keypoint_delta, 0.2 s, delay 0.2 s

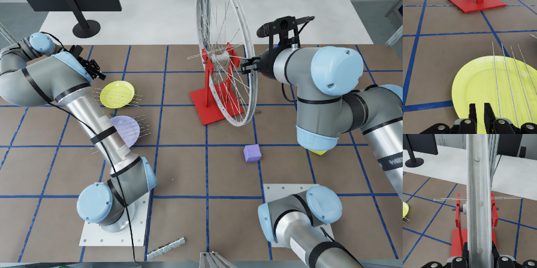R 142 451 472, -26 64 72, 94 0 34, 24. L -525 857 783, 78 61 -15, -16 -4 -99, 13. Camera 942, 0 89 46, 100 0 0

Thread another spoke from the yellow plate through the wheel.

R500500500522500508477500491 L448537479508483486514480494
